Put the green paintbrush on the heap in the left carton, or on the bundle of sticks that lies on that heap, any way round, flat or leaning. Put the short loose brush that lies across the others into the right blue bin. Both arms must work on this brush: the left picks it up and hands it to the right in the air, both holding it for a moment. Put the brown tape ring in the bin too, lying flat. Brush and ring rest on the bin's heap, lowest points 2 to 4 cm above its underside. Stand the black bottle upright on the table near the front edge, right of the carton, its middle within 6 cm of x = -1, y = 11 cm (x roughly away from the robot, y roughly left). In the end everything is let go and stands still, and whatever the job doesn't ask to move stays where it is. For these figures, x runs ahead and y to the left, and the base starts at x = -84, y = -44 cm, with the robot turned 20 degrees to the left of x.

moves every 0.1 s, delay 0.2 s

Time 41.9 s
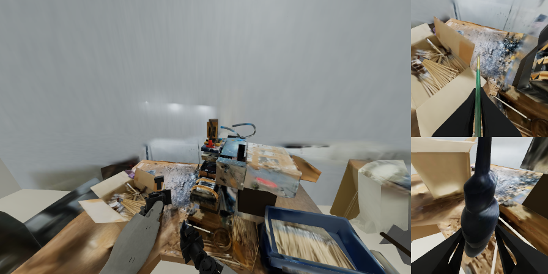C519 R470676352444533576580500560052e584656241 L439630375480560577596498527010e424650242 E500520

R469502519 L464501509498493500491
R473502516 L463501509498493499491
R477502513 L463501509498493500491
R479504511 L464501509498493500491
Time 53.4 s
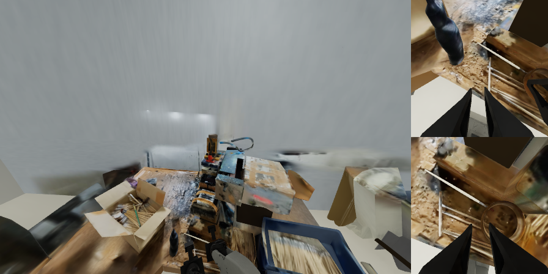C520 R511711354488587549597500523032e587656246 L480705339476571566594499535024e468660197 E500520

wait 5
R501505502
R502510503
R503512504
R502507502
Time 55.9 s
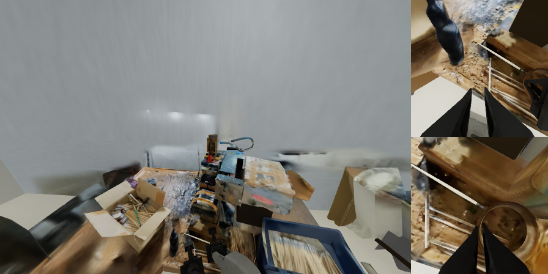C520 R512719356488587548597501523008e590653251 L480705339476571566594499535024e468660197 E500520

hold
hold
hold
R500498500
R500498500
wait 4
R498486493
R497473485
R494466481501500501493
R504470479503500501493 L503503503
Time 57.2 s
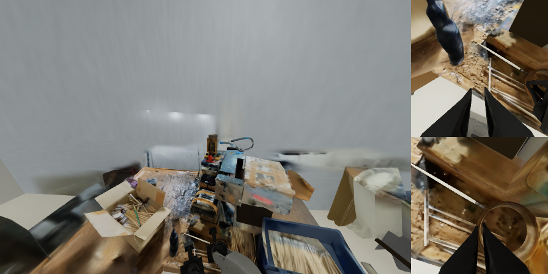C520 R512716355489587548597500522008e591653250 L480705339476571566594499535024e468660197 E500520

R515475479505500501493 L505506507501502501500e506499505
R525477480506501501493 L507508509501503500500
R520487488503502500493 L505504505
R517486489503501500493 L505503506500501500500
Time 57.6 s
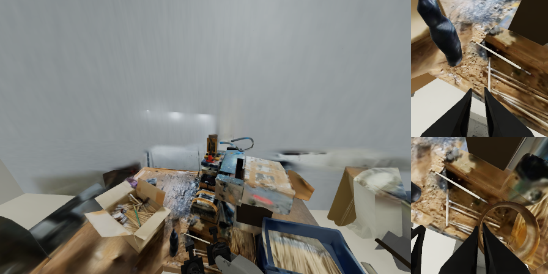C520 R513703348486584553597501523008e597654243 L480707341477570567595500532024e469660199 E500520

R516479486505501501493 L506505508501502500500
R519471483507501502493 L507507511501503500500
R519484488504501500493 L506504506
R519488488503500499493 L504504506500502500500
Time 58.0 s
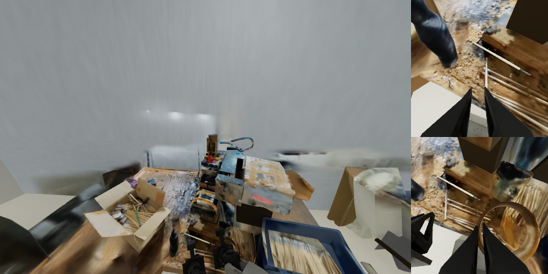C520 R520695344486580559598501521008e605653237 L482710343479571568595500530024e469661201 E500520

R523483487504501500493e518495477 L506506508501502500500
R524476486505501501493e519494473 L507507510501503500500
R529483484504501501493 L504503506
R529487484503500501493 L501499503
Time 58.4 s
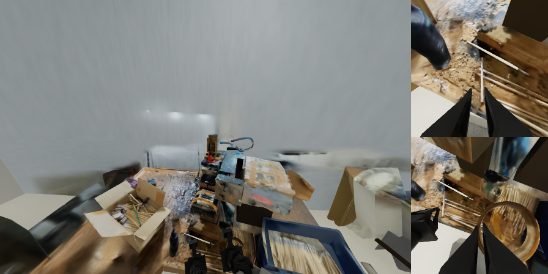C520 R529687341487576564598500520008e614651231 L485713346481571568596499527024e468661204 E500520

R529488486503501500493 L501498501
R533489491e522488478 L501498500
R534491491501501500493e521487477 L501498500
R532494490 L501498500
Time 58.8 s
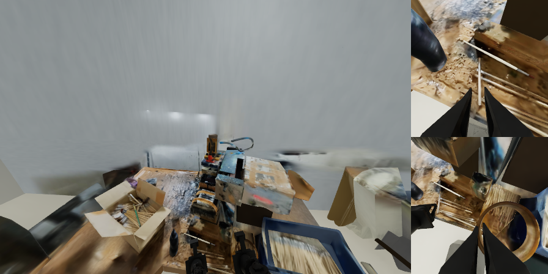C520 R541682336487573567598500519008e624646223 L485714347482570569597499526024e468661205 E500520

R533499490 L501498500
R536500493
R539498496501501499493e523481484
R539500496500502499493e521481484
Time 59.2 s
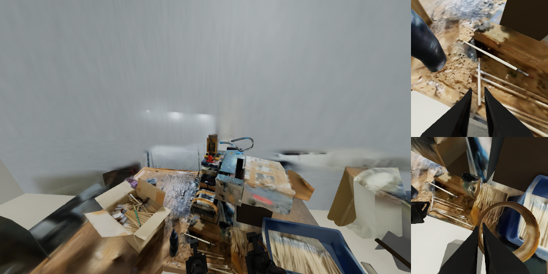C520 R553680334487572568598501518008e633641217 L485714347482570569597499526024e468661205 E500520

R536504493
R534505493498500500493 Le495499502
R525504495 Le495499502
R527502499499501499493
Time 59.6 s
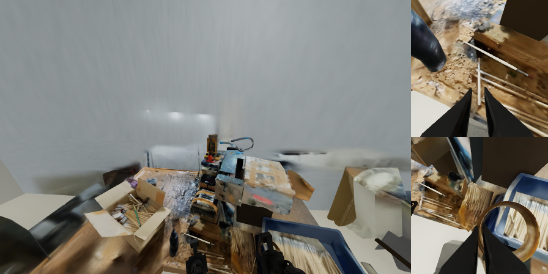C520 R568680334488572568599501517008e642634212 L485714347482570569597499526024e468661205 E500520

R530502498
R537502498498501500493
R530505496498501497493e512485492
R526504497e509487492
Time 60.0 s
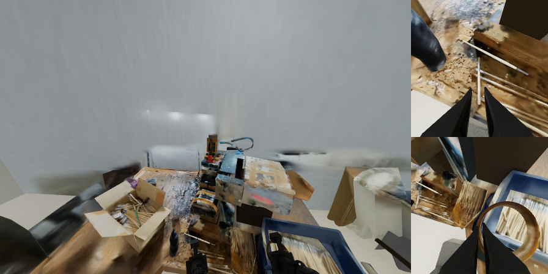C520 R578680333487573568599502516008e648627210 L486714347482570569597499526024e467661205 E500520

R528505496498501500493
R535506494497501500493
R529503497
R528502498
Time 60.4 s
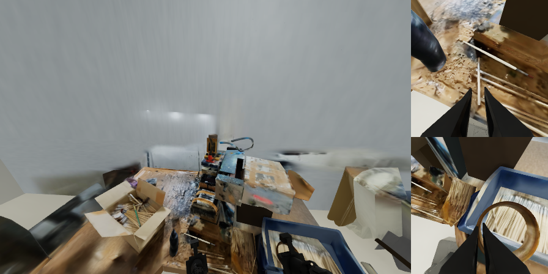C520 R590681333489574566599502515008e653620207 L486714347482570569597499526024e467661206 E500520

R531503498499501500493
R536506495
R529504497
R527504498498501499493
